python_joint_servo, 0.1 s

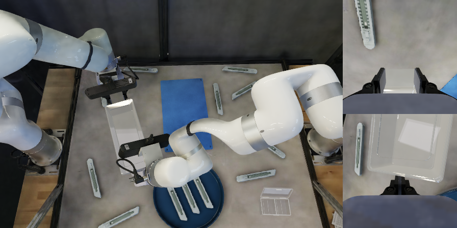R joints 19 44 -8 94 -27 26 107, -124 176 67, 16 46 -88, 37 -85 -37, 0. L joints 22 -5 20 31 -24 43 136, 181 265 67, -30 -9 -95, 29 -96 0, 50. Camera -323 60 978, 43 -1 -90, -3 -100 -1
right.servo_j([0.332, 0.771, -0.140, 1.637, -0.464, 0.456, 1.874])
right.gripper.move(0.000)
left.servo_j([0.378, -0.080, 0.351, 0.533, -0.414, 0.750, 2.368])
left.gripper.move(0.050)

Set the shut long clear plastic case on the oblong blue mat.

right.servo_j([0.334, 0.749, -0.150, 1.604, -0.472, 0.448, 1.881])
left.servo_j([0.373, -0.043, 0.349, 0.575, -0.422, 0.761, 2.385])
